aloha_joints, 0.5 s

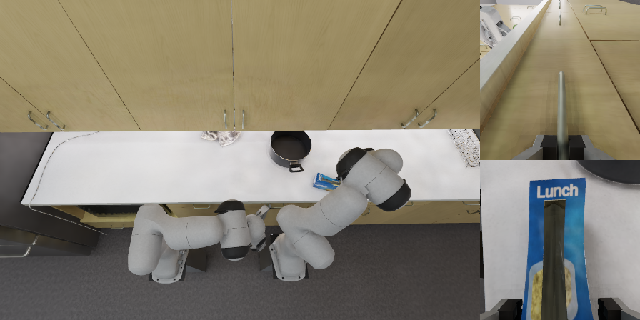R joints -56 23 6 -135 32 140 -103, 324 -607 50, 15 42 -90, 94 -33 0, 58. L joints -89 73 11 -110 144 95 -55, 247 -237 -116, 67 -75 -1, -1 0 -100, 8. Camera -160 -46 1230, 48 -1 -88, -1 -100 1
[-1.550, 1.266, 0.189, -1.914, 2.506, 1.659, -0.952, 0.10, -0.972, 0.398, 0.102, -2.361, 0.558, 2.435, -1.798, 0.75]

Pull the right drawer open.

[-1.655, 1.231, 0.135, -2.010, 2.497, 1.572, -0.947, 0.00, -0.972, 0.398, 0.102, -2.361, 0.558, 2.435, -1.798, 0.23]
